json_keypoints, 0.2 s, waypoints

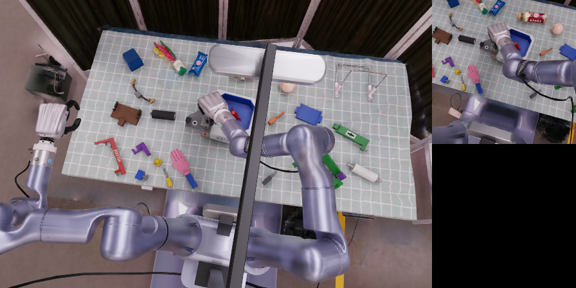R 413 108 160, -31 40 -87, 80 59 -1, 18, tips -27 95 109, -46 111 134, -41 79 80, -55 82 68, -71 77 58. L 319 500 284, 50 -41 -76, 85 7 52, 26, tips 9 101 120, 30 119 148, 33 77 94, 46 80 80, 63 78 73. Camera 20 15 1177, 28 4 -96, 14 -99 0
{"right": {"points": [449.5, 60.2, 264.3, 397.3, 96.3, 160.7, 428.2, 119.2, 160.2], "thumb": [-26.8, 95.0, 108.9], "index": [-46.3, 110.7, 134.2], "middle": [-41.4, 78.6, 80.1], "ring": [-55.1, 82.1, 68.0], "little": [-70.6, 76.8, 57.9]}, "left": {"points": [258.8, 549.5, 374.8, 338.8, 501.6, 295.8, 299.5, 498.5, 271.5], "thumb": [9.2, 100.7, 120.0], "index": [30.0, 119.1, 148.0], "middle": [32.6, 77.4, 94.2], "ring": [45.6, 80.3, 80.0], "little": [62.5, 77.8, 72.7]}}

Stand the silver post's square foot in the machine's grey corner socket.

{"right": {"points": [449.8, 59.1, 258.7, 405.0, 100.9, 155.0, 421.2, 112.7, 154.7], "thumb": [-26.8, 95.0, 109.0], "index": [-46.3, 110.5, 134.1]}, "left": {"points": [258.7, 549.3, 374.8, 341.4, 501.8, 297.4, 296.9, 498.2, 269.8], "thumb": [9.1, 100.8, 119.8], "index": [29.9, 118.3, 147.7]}}
